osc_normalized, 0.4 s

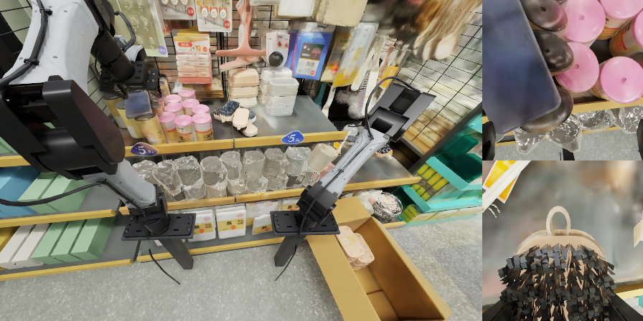R 354 -657 -40, 35 -19 -92, 4 -98 21, 51. L 271 268 220, 47 -2 -88, 0 -100 2, 98. Camera -246 -2 469, 69 -4 -72, -4 -100 2

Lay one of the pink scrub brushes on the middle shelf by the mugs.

[-0.021, -0.183, -0.520, 0.028, 0.100, 0.021, 0.79, 0.000, 0.000, 0.000, 0.000, 0.000, 0.000, -1.00]
